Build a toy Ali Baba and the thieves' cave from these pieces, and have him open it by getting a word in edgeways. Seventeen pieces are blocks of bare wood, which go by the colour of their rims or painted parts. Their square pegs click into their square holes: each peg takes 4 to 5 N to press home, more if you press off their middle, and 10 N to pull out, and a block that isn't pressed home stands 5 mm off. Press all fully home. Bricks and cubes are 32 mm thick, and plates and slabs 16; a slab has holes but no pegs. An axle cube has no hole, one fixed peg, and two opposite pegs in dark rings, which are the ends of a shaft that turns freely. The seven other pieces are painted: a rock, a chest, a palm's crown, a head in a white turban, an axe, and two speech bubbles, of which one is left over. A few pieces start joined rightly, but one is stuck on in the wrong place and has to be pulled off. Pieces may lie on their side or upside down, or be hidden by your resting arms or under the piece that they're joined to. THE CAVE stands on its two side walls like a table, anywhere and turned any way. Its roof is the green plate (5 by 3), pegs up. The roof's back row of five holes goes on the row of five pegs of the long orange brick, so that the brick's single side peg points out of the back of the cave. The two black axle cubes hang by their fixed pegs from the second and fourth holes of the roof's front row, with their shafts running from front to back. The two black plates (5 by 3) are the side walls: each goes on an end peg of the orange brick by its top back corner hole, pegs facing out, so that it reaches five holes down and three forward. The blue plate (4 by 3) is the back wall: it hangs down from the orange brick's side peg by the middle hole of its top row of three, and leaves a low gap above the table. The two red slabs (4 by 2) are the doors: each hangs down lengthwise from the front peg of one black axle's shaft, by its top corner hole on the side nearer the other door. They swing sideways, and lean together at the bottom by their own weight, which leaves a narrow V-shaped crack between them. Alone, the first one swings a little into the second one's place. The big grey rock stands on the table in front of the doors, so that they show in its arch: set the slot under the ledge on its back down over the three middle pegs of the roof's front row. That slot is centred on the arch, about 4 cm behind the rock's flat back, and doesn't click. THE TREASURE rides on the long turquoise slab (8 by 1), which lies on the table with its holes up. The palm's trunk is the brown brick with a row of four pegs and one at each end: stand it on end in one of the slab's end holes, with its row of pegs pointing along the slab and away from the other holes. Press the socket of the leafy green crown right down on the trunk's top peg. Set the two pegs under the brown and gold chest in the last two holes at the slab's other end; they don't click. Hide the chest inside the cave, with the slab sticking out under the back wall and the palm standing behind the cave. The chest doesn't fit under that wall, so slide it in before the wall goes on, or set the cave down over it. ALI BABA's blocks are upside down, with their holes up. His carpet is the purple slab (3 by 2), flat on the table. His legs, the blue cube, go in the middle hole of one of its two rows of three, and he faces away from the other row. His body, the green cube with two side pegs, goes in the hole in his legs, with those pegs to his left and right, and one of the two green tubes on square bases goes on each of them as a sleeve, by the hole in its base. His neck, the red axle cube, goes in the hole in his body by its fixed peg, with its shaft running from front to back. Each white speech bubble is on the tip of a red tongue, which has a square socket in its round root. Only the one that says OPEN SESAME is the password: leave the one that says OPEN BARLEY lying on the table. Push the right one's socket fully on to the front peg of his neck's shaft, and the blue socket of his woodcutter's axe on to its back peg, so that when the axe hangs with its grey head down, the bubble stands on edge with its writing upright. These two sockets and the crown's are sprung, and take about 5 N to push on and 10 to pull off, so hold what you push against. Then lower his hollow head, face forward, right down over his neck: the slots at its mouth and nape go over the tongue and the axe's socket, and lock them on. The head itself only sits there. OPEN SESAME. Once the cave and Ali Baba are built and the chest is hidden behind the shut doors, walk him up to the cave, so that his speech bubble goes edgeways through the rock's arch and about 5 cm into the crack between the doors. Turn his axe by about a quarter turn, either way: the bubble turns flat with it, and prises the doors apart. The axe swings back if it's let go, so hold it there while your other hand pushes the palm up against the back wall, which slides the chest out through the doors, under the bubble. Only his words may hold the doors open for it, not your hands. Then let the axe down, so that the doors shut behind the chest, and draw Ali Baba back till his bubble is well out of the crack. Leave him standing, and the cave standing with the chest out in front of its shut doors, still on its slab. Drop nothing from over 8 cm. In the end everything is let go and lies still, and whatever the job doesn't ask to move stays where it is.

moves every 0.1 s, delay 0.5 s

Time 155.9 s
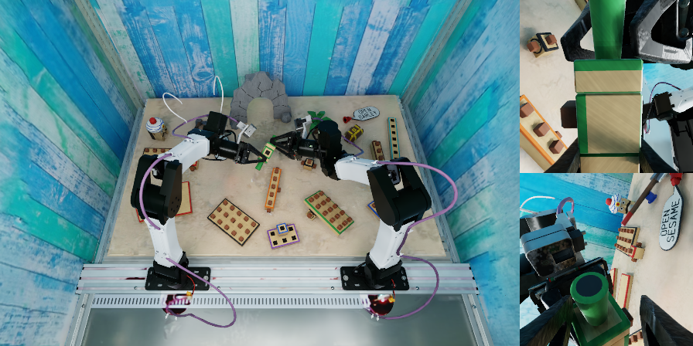C560 R504694389407516532524594524043 L499698376595530487519417448031

R537485489506501498500 L500504499
R534482490510500495500 L500504499
R530482486515497492500 L499504500
R530485481518496489500 L499504500
R530486474520494486500 L501505500501501503490
R530487468522493485500 L503507500504502505490
